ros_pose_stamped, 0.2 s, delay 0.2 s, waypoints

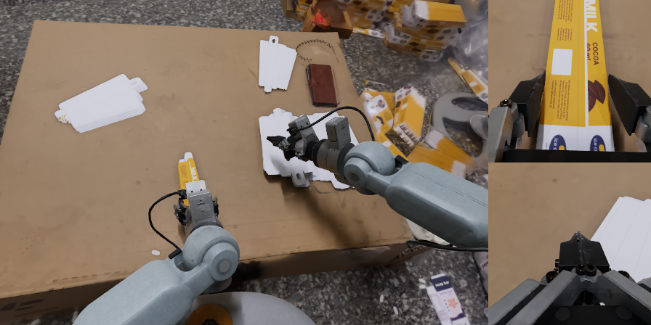R 545 -197 93, 62 47 -62, 52 -84 -12, 0. L 413 15 26, 64 6 -77, 11 -99 1, 55. Camera 121 35 804, 44 -19 -88, -13 -98 15
right_pose: {position: {x: 0.5446, y: -0.1974, z: 0.0926}, orientation: {x: -0.874, y: -0.220, z: -0.399, w: 0.171}}
right_gripper: {position: 0.0000}
left_pose: {position: {x: 0.4131, y: 0.0149, z: 0.0257}, orientation: {x: -0.939, y: -0.054, z: -0.340, w: 0.015}}
left_gripper: {position: 0.0552}

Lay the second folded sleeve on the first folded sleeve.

right_pose: {position: {x: 0.5443, y: -0.1967, z: 0.0932}, orientation: {x: -0.873, y: -0.221, z: -0.400, w: 0.171}}
left_pose: {position: {x: 0.4124, y: 0.0181, z: 0.0151}, orientation: {x: -0.939, y: -0.054, z: -0.338, w: 0.018}}
left_gripper: {position: 0.0715}
